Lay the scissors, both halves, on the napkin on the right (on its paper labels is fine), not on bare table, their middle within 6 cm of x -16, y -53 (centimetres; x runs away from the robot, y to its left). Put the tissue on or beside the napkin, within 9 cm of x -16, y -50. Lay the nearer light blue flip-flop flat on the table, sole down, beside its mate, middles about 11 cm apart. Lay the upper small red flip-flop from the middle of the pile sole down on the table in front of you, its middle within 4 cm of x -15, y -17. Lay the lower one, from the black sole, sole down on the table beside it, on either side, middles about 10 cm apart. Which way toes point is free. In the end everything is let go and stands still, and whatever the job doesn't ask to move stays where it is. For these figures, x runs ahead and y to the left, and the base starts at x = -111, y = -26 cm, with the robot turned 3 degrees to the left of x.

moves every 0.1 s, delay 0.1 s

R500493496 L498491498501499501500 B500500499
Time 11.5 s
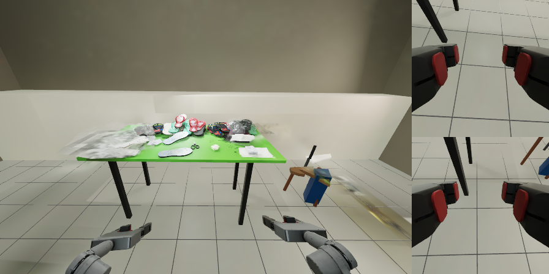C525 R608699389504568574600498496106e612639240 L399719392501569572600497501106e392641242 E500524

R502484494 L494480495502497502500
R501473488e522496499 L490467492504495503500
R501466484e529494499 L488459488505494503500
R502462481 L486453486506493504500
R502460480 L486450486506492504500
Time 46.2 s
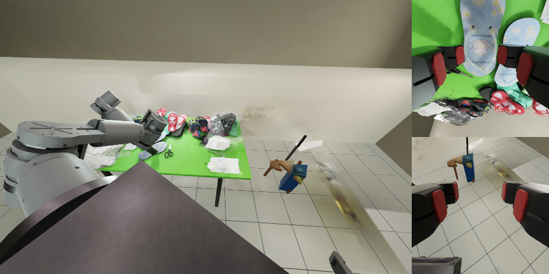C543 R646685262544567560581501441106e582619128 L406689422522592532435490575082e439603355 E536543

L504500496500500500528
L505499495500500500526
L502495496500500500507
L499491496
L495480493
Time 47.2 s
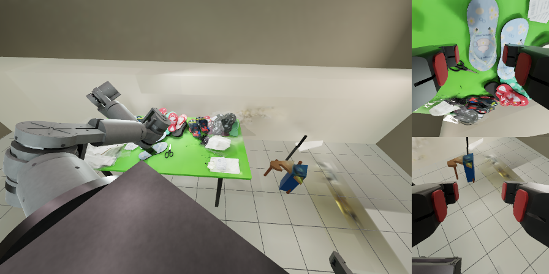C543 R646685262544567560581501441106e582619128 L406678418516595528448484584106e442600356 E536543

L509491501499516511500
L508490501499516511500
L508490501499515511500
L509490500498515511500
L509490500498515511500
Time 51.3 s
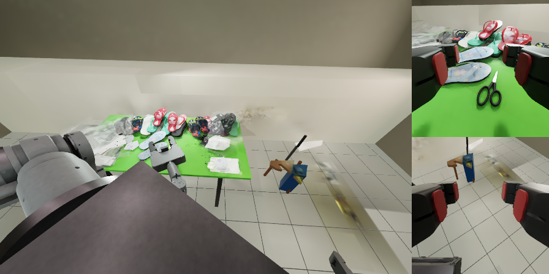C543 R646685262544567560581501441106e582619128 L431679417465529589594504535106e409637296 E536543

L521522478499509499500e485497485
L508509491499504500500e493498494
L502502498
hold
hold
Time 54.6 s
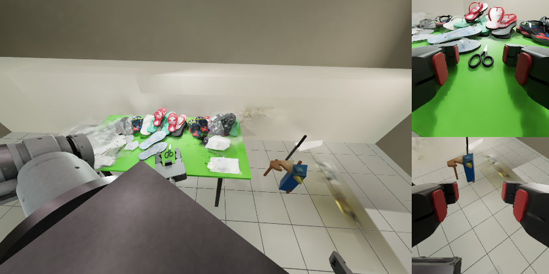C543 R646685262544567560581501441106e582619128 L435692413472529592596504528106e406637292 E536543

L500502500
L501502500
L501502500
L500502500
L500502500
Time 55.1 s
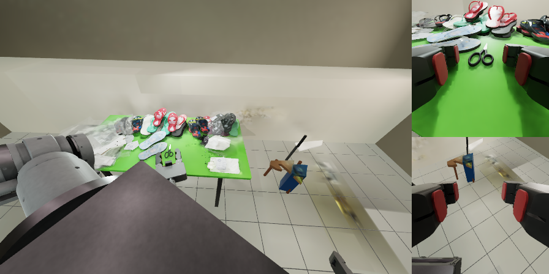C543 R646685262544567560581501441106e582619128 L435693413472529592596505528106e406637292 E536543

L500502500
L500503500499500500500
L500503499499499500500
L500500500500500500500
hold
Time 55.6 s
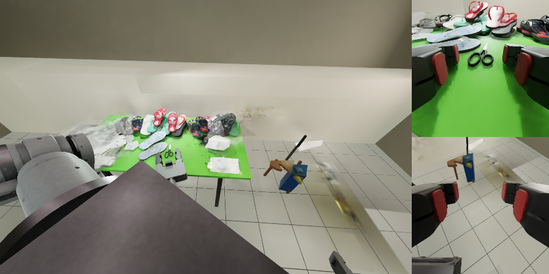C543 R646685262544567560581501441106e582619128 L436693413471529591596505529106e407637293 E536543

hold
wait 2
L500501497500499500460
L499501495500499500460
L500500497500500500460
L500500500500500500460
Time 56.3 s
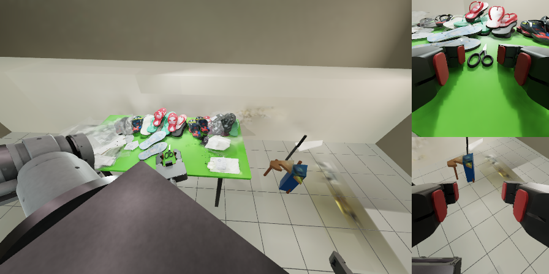C543 R646685262544567560581501441106e582619128 L435693413471528591596505529053e407637292 E536543

L500501500500500500460
L500501500500500500465
L500500500500500500471
L500500500500500500471
L500500500500500500471
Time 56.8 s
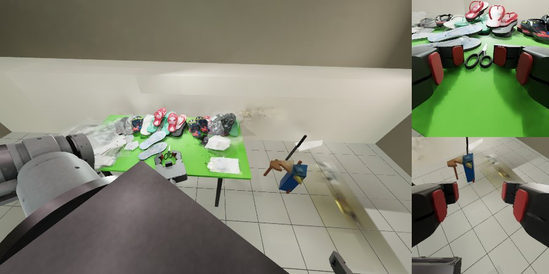C543 R646685262544567560581501441106e582619128 L435693413471529591596505529041e406637292 E536543

hold
L499489500
L499478500
L500460500
L500447500
L499466500
L499491499
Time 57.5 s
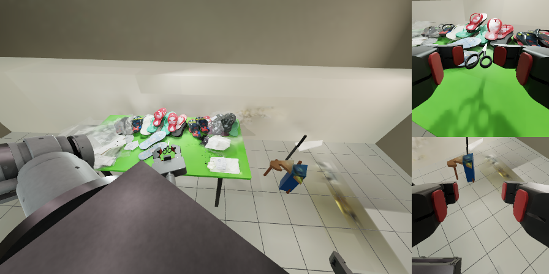C543 R646685262544567560581501441106e582619128 L436675413471529591596504529041e404637290 E536543

hold
hold
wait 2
L513500503500504500490e498500501
L546500506500513499490e496499504
L587501504500524499490e493499506
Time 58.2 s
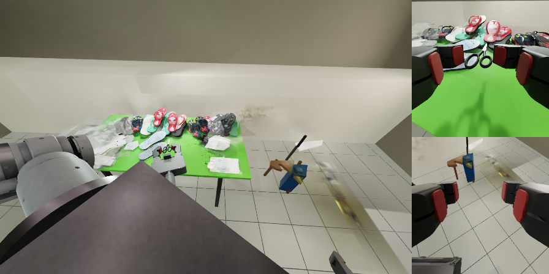C543 R646685262544567560581501441106e582619128 L443676413478529593598504522041e402636291 E536543

L620501493500533499490e491499509
L637501474500538500490e490498510
L636503453500539500490e490498510
L620504440500536500490e490498509
L591504440500529501490e492498507
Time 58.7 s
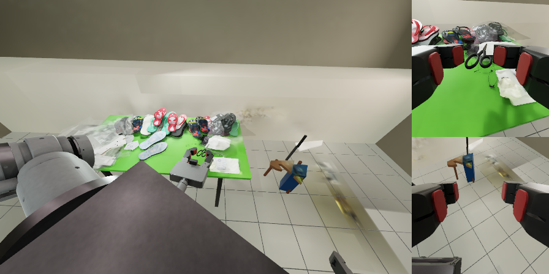C543 R646685262544567560581501441106e582619128 L509676397539529587591502458041e398636295 E536543

L554503458500518501490e495498505
L521502482500508500490e497499502
L503500497
hold
hold
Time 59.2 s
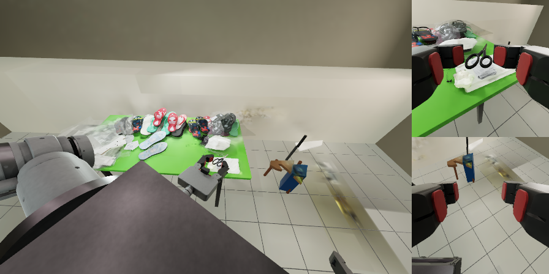C543 R646685262544567560581501441106e582619128 L522677386553529580583503444041e396635297 E536543

hold
L500506500
L500512500
L500512500
L500511500e505501496
L500511500e506502495
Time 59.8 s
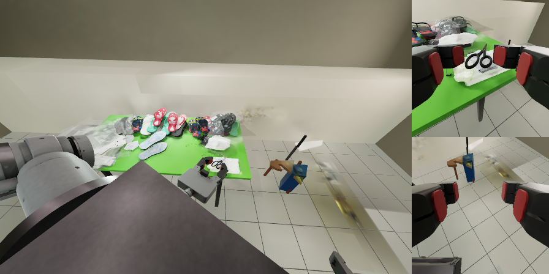C543 R646685262544567560581501441106e582619128 L522682386553529580583504444041e397635296 E536543

L501508499
L501505500
L500502500500499500514
L500500500
L500498500500500500527
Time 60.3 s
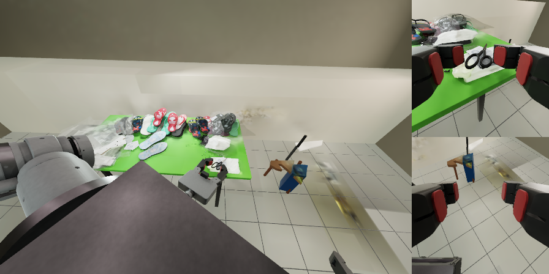C543 R646685262544567560581501441106e582619128 L522686385552530580583503444049e398636295 E536543

L500499500500500500527
L500499500500500500526
L500498500500500500538
L500492500500500500533
L500487500500500500526
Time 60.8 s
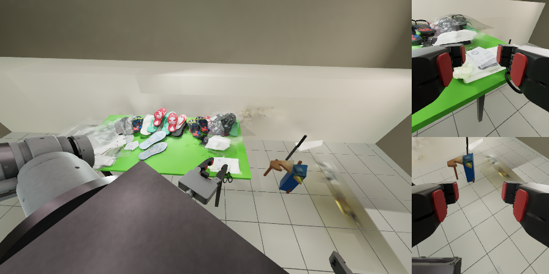C543 R646685262544567560581501441106e582619128 L522684386552529580583504444099e399636294 E536543

L497478512494496502509
L494471523487493505500
L493470526484492505500
L494471526483491504500
L494470526483491504500
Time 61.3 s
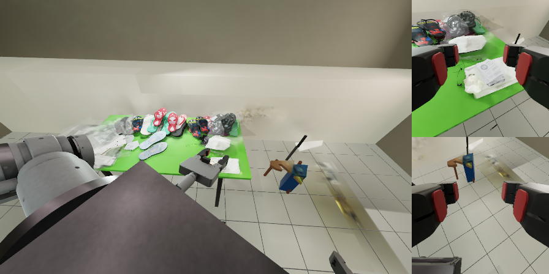C543 R646685262544567560581501441106e582619128 L518670396540549578589501454106e414636295 E536543

L496468526484492504500
L496468526484492505500
L496467527484491505500e580469569
L496464528484491504500e567455577
L496464528485492504500
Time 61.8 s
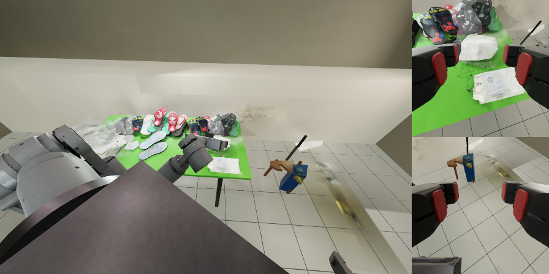C543 R646685262544567560581501441106e582619128 L515654411523572565595498469106e452625317 E536543

L495463528485492505500
L497464527485492505500e534427562
L496463528485492504500e520421561
L494463529485492504500
L498477517491495502500
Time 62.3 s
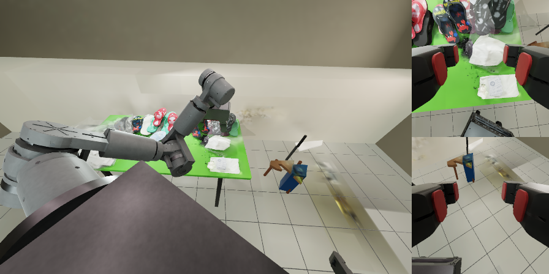C543 R646685262544567560581501441106e582619128 L511638425506590544599502483106e470596344 E536543

L502490505
hold
hold
hold
L497504505e497502502
L486514521e489506507
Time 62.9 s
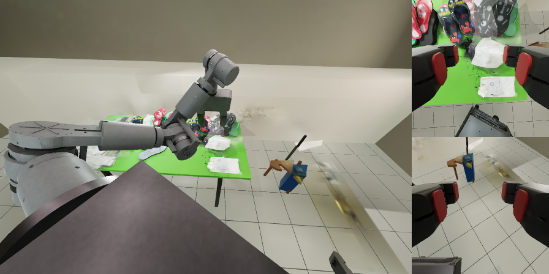C543 R646685262544567560581501441106e582619128 L512634427506590543599501485106e470586351 E536543

L470526540500498499500e478510513
L452536558500497499500e468513518
L435541570501496499500e459514520
L419541576503495498500e453515519
L405536576505494498500e450515516
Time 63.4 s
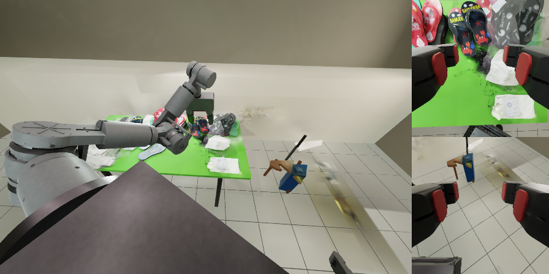C543 R646685262544567560581501441106e582619128 L485652458506589545599499490106e455591357 E536543

L397529572507494499500e450511514
L398520563508494500500e453508510
L406511551508494501500e459505507
L424504537507495501500e468502505
L453501521504497501500e481500503
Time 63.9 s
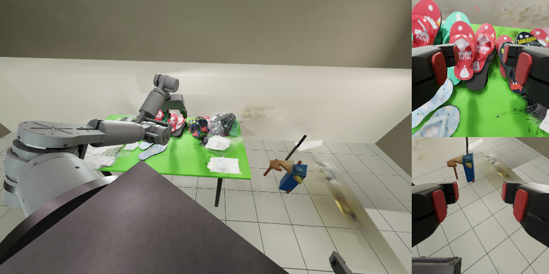C543 R646685262544567560581501441106e582619128 L436662488500583556600499501106e434596363 E536543

L481500508e493499502
L497500502
hold
hold
hold
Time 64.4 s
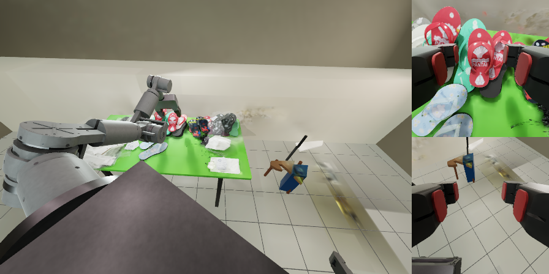C543 R646685262544567560581501441106e582619128 L431662490499582557600500502106e430596363 E536543

hold
L500505503
L500510505
L500512506500500499500
L499513507
L499510505
L500509505
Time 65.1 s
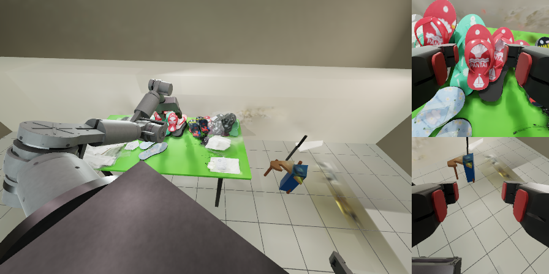C543 R646685262544567560581501441106e582619128 L432670493500583556600500501106e429595364 E536543

L500511506500500499500
L500512507
L500509505
L500508504
L500509505
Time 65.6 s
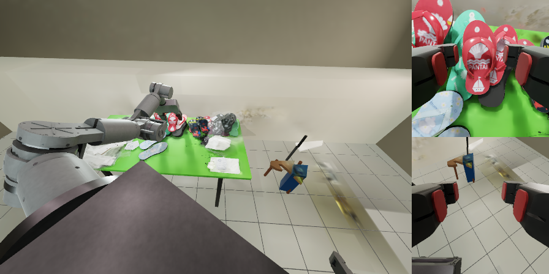C543 R646685262544567560581501441106e582619128 L432675495500583556600499501106e429594365 E536543

L500506504
L500503502
L500501501500500500460
L500500500500500500460
L501500500500500500460
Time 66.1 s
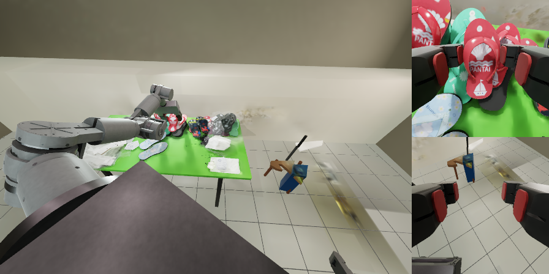C543 R646685262544567560581501441106e582619128 L432677496501583556600499501057e428593365 E536543

L500500500500500500460
L500500500500500500460
L500499500500500500460
L500499500500500500460
L500500500500500500460
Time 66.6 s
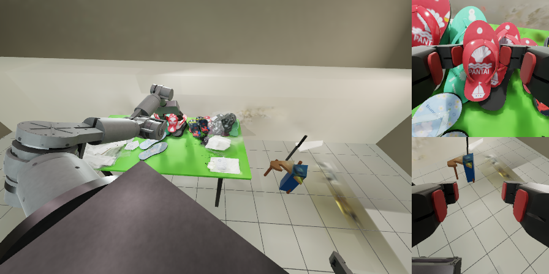C543 R646685262544567560581501441106e582619128 L432677496500583556600499501053e429592366 E536543

L500491500
L500482500
L500466501
L500454500
L500469501
L500490501
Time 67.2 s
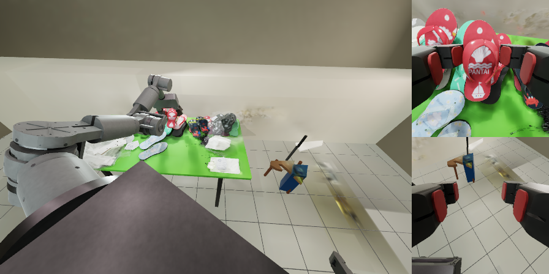C543 R646685262544567560581501441106e582619128 L433660497501582557600498501053e429589367 E536543

hold
hold
hold
hold
L501501498e500499500
L505503491498501500490e502504498
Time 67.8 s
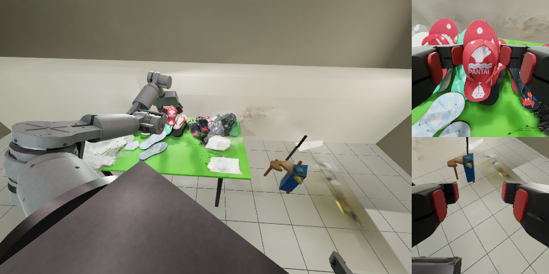C543 R646685262544567560581500441106e582619128 L432661496500583556600499501053e430589367 E536543

Re503502499 L509507482496502501490e504509497
L513512474496503502490e506518492
L516514465495504502490e507523488
L516519455493505503490e508525485
L517521447493505503490e508528482
